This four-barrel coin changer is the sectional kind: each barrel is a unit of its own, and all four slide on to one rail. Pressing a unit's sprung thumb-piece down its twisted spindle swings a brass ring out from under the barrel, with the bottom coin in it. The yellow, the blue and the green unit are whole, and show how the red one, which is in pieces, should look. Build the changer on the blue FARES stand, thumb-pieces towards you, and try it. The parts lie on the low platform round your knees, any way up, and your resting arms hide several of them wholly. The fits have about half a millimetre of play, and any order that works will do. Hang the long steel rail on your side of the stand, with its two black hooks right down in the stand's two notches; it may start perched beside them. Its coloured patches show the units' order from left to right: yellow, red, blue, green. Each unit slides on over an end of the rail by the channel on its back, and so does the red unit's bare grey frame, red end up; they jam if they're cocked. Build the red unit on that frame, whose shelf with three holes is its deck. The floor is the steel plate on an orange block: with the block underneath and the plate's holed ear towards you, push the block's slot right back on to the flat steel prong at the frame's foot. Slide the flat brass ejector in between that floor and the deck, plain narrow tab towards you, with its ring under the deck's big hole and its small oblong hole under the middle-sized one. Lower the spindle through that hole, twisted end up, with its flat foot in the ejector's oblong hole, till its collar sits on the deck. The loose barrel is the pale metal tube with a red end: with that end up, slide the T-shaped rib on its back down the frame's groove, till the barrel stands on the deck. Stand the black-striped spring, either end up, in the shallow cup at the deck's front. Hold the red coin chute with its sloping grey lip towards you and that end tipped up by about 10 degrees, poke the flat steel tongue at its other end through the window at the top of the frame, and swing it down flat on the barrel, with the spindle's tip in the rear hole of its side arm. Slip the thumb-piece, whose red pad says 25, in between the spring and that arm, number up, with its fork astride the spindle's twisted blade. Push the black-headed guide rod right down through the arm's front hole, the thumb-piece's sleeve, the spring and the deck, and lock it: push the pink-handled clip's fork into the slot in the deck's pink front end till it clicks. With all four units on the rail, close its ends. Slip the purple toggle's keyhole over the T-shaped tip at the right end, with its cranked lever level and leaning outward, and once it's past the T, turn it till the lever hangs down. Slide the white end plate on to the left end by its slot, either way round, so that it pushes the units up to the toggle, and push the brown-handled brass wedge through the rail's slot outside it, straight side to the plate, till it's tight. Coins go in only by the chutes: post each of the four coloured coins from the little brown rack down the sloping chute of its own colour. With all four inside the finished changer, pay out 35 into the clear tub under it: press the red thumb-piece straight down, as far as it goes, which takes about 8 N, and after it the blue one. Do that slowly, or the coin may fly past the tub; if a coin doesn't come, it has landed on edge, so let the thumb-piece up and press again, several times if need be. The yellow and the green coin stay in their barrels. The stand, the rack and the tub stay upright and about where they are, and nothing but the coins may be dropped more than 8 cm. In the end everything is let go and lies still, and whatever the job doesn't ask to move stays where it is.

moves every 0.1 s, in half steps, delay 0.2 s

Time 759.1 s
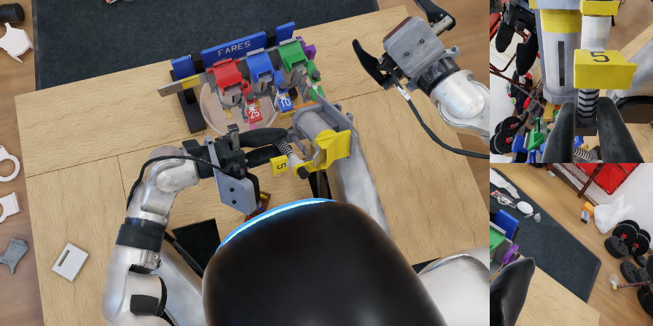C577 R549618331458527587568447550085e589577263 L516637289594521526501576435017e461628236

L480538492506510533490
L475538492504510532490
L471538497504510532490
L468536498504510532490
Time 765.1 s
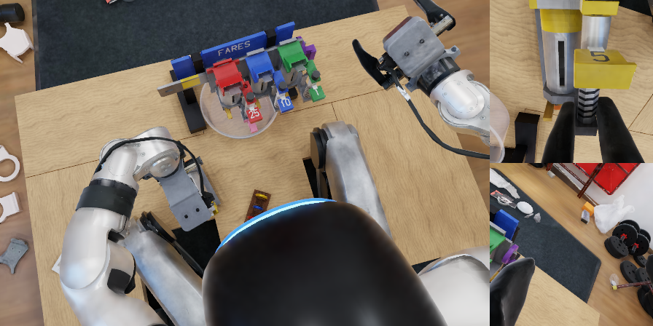C577 R549618331458527587568447550085e589577263 L468672283499600499412499452017e456613246

L498494506503496493490
L500496511503494493490
L502498516505494493490
L501500520505492493490
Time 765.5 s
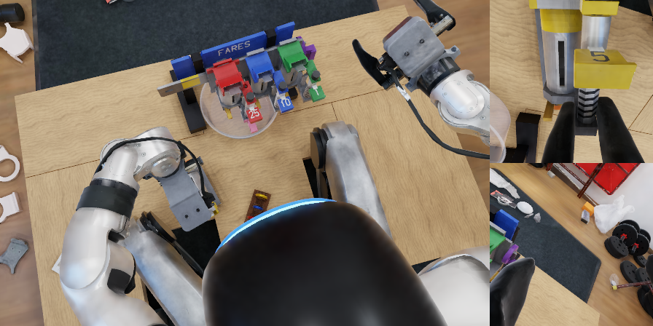C577 R549618331458527587568447550085e589577263 L469672283500600499412499452017e457613246

L501500520504494495490
L499502517502494494490
L498504514502494494490
L496506509502494494490
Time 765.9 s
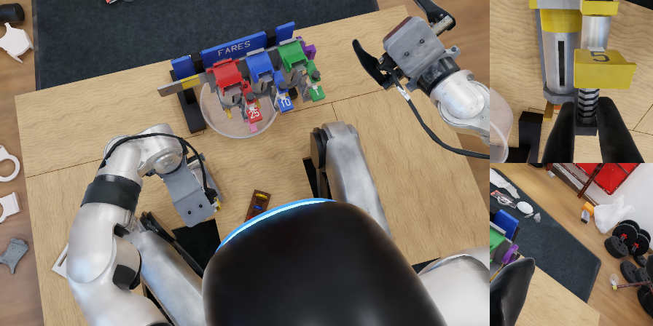C577 R549618331458527587568447550085e589577263 L470673286500600499413500451017e458613248

L494508508504494495490
L495504507504494495490
L497504507504494495490
L498502506502492494490
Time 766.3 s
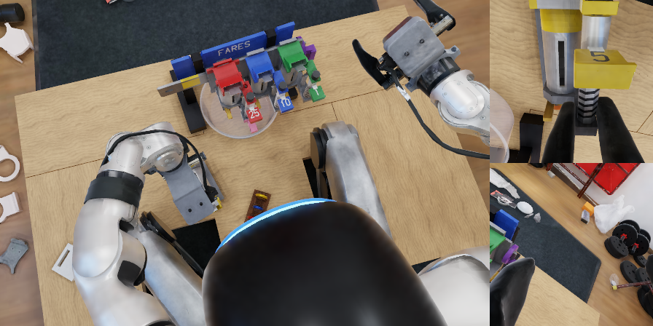C577 R549618331458527587568447550085e589577263 L470674286501600499412500452017e459613249

L498504506502492494490
L500502504503492493490
L498502504503492493490
L498502504502492494490
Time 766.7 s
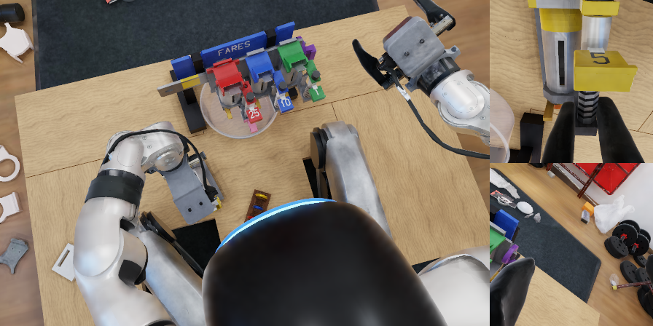C577 R549618331458527587568447550085e589577263 L470674286500600499412500452017e460613249

L498502504502492494490
L498498506502494494490
L500494506502496494490
L498494506502496494514
L498494506502494494514
L498494506502494494511
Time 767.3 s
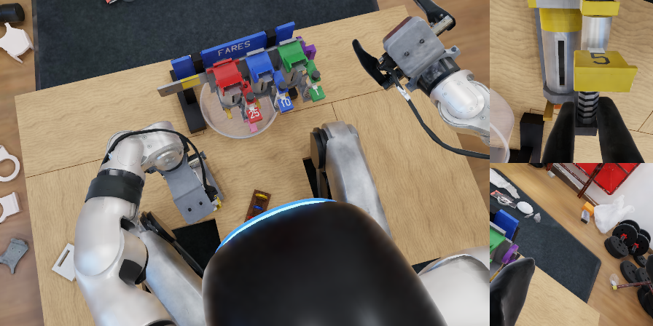C577 R549618331458527587568447550085e589577263 L470674286500600499412500452018e460613249

L498496504502494494500
L498496504502494494500
L498496504503494493500
L498498504503494493500
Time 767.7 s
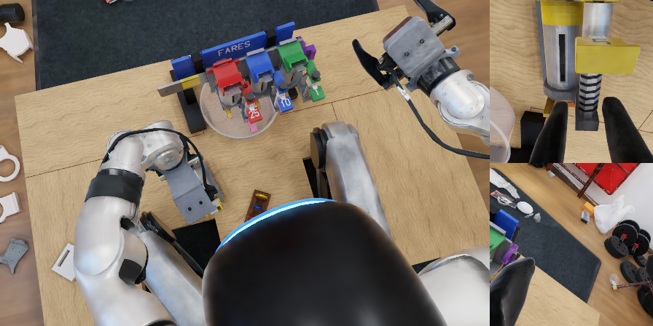C577 R549618331458527587568447550085e589577263 L470673287500600500412500452029e460613249

L498498504503494493500
L501498503502494494500
L499498502502494494500
L499498502502494494500
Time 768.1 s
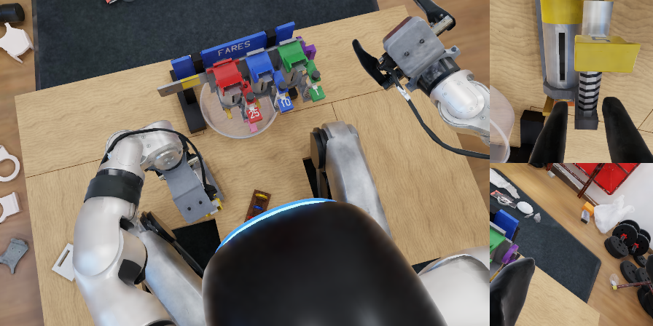C577 R549618331458527587568447550085e589577263 L470673287500600501412501452029e460613249

L497498501500494494500
L497500501500494494500
L498500499500494494500
L499498502500496494500
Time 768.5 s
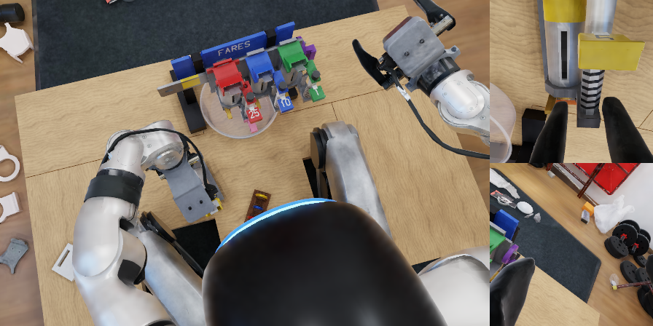C577 R549618331458527587568447550085e589577263 L469673287500600501412500452029e460613249

L499498502500496494500
L499498502500494494500
L499498502502494494500
L499498502502494494500
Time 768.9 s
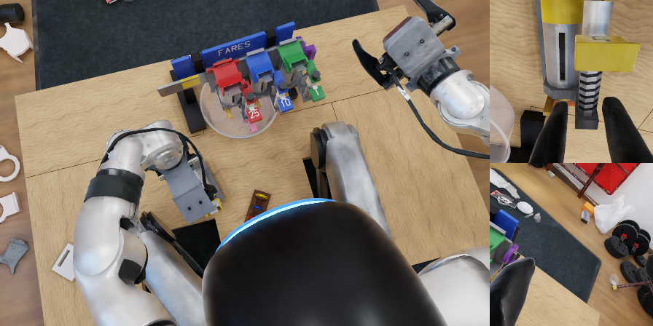C577 R549618331458527587568447550085e589577263 L469673287500600500412500452029e460613249

L501498503502496494500
L499500502500494494500
L497500501500494494500
L497494501500494494500
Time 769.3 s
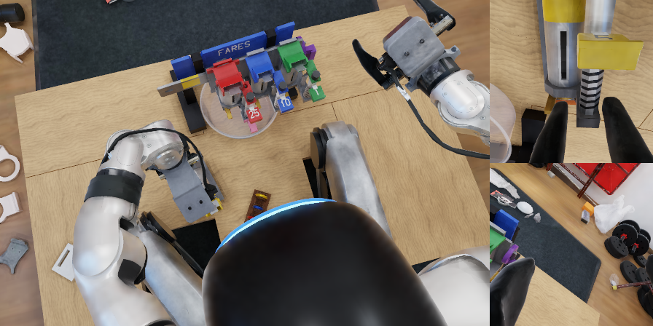C577 R549618331458527587568447550085e589577263 L470673287500600500412500452029e459613249

L497486501502496494500
L499476502502496494500
L503470503503494493500
L502456505503494493528
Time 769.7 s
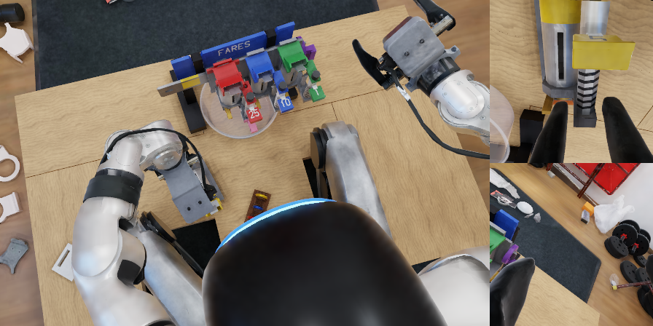C577 R549618331458527587568447550085e589577263 L469672286500600500412500452029e459612249

L502442505503494493528
L504456506503496493516
L507478505502496490500
L504492506501496492500
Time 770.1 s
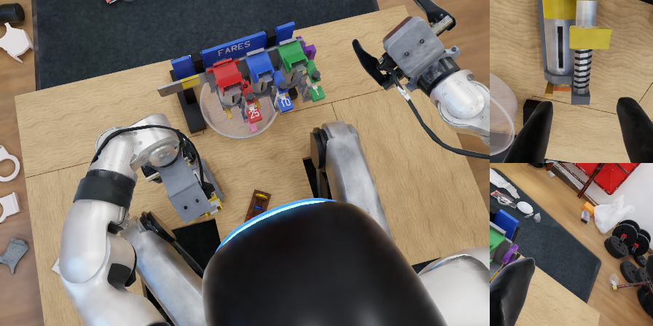C577 R549618331458527587568447550085e589577263 L469665286500600500412500452056e457610248

L502494505503494493500
L500494504503494493500
L500494504503494493500
L500496504501494492500
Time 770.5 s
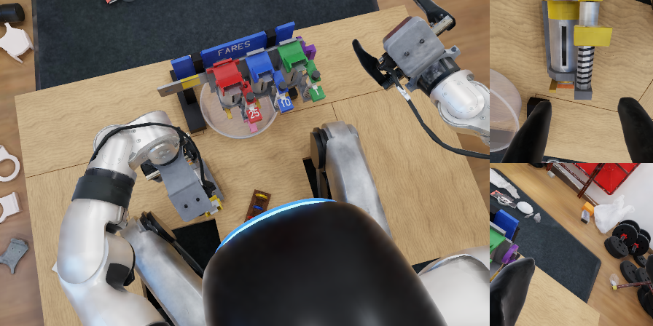C577 R549618331458527587568447550085e589577263 L469664287500600500412500452056e457610248

L500496504503494493500
L514496508506494485500e495500496
L552494515514492467500e493502491
L596492520520490446500e489506485
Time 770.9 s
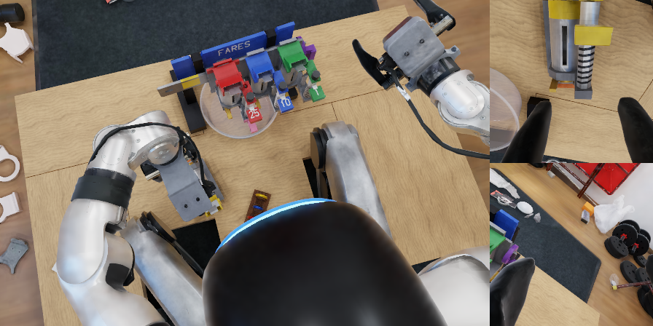C577 R549618331458527587568447550085e589577263 L471664287503600502412503452056e456610247

L622484518522488431500e488510482
L619474514520486430500e488510482
L586472511515486448500e491506485
L544478509508490469500e493502491
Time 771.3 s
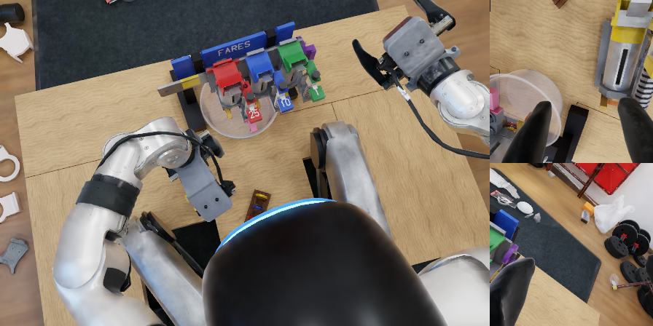C577 R549618331458527587568447550085e589577263 L490662289535593513421537451056e455611246

L516486509504492484500
L503492508502494490500
L499492508501494492500
L500494506501494492500
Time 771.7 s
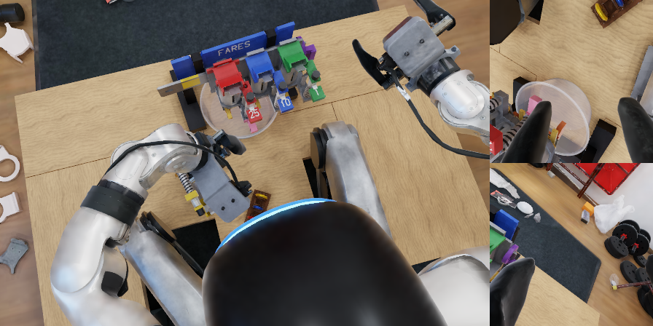C577 R549618331458527587568447550085e589577263 L493661290541590516425543450056e454611245

L499494508501494492500
L499492508501494492500
L499492508501494492500
L499492508501494492500
